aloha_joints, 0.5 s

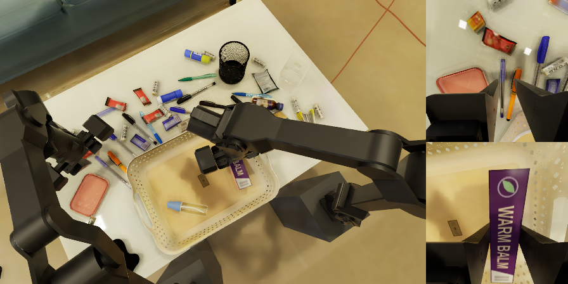R joints 36 102 71 -60 0 46, 253 -46 53, -1 0 -100, -17 -98 0, 30. L joints 6 128 113 -75 0 -16, 432 275 67, 0 1 -100, 38 -92 -1, 22. Camera 178 60 651, 22 -13 -97, -50 -86 0
[0.107, 2.238, 1.973, -1.306, -0.006, -0.286, 0.26, 0.622, 1.773, 1.247, -1.049, -0.004, 0.798, 0.35]

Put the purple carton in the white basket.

[0.107, 2.238, 1.973, -1.306, -0.006, -0.286, 0.28, 0.620, 1.805, 1.168, -0.932, -0.006, 0.794, 0.24]
